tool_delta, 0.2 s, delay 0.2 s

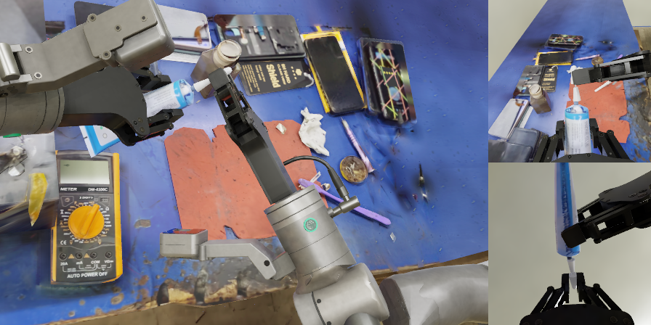R 139 426 290, -53 -8 84, -53 -75 -40, 10. L 91 464 279, 81 42 41, 42 7 -90, 32. Camera 708, 33 85 40, 93 -36 0

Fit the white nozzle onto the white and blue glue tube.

R504498500500500500490 L500500500500500500468
